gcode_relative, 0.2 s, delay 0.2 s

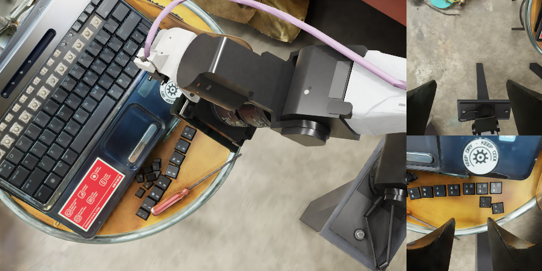R 246 -154 56, 52 9 -85, 16 -99 -1, 40. L 279 279 305, 47 0 -88, 0 -100 0, 87. Camera 150 4 757, 13 -18 -98, -81 -58 0

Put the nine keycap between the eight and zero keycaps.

T1 G91 G1 X-4.9 Y0.4 Z0.5 A-0.4 B1.3 C-0.3 S39.8
